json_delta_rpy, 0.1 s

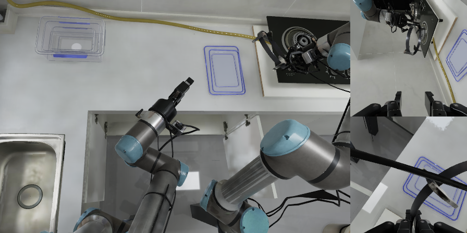R 591 -497 269, 9 31 -95, 90 38 21, 8. L 496 -23 399, 68 -72 -17, -7 16 -98, 40. Camera 165 177 1151, 28 -17 -94, -16 -98 13

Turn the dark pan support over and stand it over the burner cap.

{"right": {"position": {"x": 10.6, "y": -25.0, "z": -3.5}, "rotation": {"roll": -4.1, "pitch": -1.8, "yaw": -0.1}, "grip": 0.00}}
